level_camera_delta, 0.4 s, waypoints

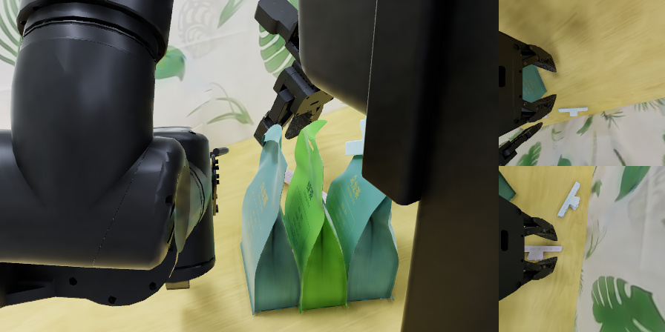R 46 684 1091, -28 90 33, 77 0 64, 45. L -93 668 807, -6 84 55, -8 -55 83, 61. Camera 743, 0 56 83, 100 0 0

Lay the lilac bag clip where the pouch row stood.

R501539497500501500501 L500500500500500500499
